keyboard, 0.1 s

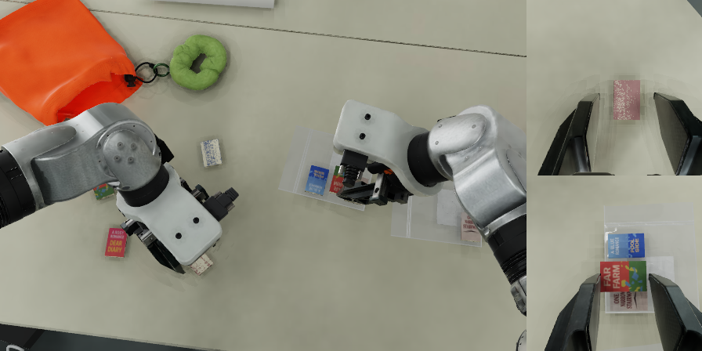R 92 646 249, -58 80 13, 27 4 96, 31. L -72 665 169, 35 86 -38, -74 1 -67, 38. Camera 689, 0 93 36, 100 0 0

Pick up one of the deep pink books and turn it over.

R> f4 x11 L> x1
